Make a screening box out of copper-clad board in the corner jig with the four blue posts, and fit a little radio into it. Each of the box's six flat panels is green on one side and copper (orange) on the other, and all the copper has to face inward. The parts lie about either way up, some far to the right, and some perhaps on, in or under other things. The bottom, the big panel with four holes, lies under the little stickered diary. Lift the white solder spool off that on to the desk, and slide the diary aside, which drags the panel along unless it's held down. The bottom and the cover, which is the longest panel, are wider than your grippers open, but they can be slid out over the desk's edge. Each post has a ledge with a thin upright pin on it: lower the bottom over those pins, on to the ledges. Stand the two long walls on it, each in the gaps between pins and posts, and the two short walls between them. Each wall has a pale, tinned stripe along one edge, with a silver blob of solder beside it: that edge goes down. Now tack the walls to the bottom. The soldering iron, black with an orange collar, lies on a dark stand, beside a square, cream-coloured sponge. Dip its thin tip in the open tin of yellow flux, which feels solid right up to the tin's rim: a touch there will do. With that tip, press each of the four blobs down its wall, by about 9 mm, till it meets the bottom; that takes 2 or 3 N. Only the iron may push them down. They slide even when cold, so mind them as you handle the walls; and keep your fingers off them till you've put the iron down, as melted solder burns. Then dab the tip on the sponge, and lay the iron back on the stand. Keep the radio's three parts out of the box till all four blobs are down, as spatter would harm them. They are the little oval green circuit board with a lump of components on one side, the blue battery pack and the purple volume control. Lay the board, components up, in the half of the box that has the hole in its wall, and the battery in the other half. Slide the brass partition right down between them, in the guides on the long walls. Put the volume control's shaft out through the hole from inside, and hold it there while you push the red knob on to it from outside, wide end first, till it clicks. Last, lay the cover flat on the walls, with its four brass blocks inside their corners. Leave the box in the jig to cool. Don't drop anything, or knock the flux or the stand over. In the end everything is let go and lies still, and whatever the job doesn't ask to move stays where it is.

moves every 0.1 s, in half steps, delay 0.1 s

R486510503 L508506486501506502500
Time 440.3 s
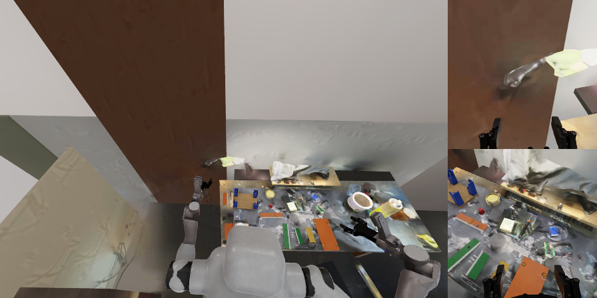C549 R657732326465560572589497546070e631701214 L470763412520526595598500479071e448759269

R472520506498498501500 L516510470502512506500
R443538514495494504500 L529522442500522511500
R426552518495494504500 L539530423501530514500
R398566525496492506500 L544538410500534517485
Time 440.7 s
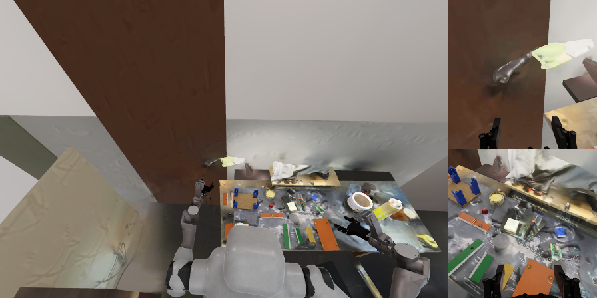C549 R648738329463561570588498548070e630702214 L475766403532525591594507465071e442757262

R382572529495492508500 L548544402501536519485
R372572535496494512500e491538504 L549542399501538519477
R372568539499498513500e492542507 L548542398498538518484
R369558549503502512500 L546540398500538517477
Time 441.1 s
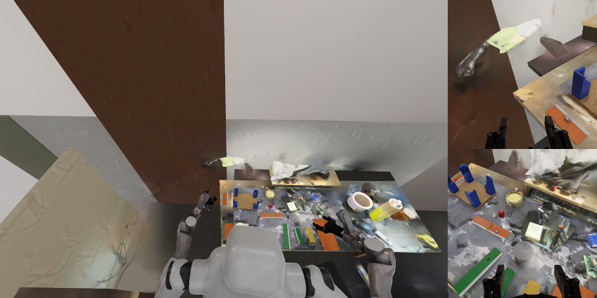C549 R625753336458560568587505550070e629707214 L485773383551530580580518442045e431751251

R367554550504504511500 L546540398500538517484
R360550548504504511500 L546542398498538518477
R358546549504504509500 L548538398500538517484
R354540544504498505500 L546538398500538515482
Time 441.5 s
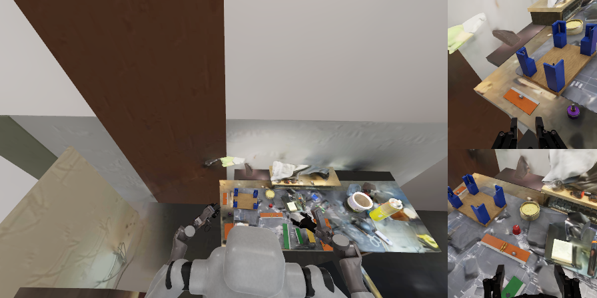C549 R600764347459555572589508545070e630714220 L494780364567536565559528424017e421744245

R353536540503492503500 L545538396498540516489
R352532528501482497500 L539534407499536513489
R348528518498474490500 L534528418500532511500
R349522499493458483500 L527524436499524509500
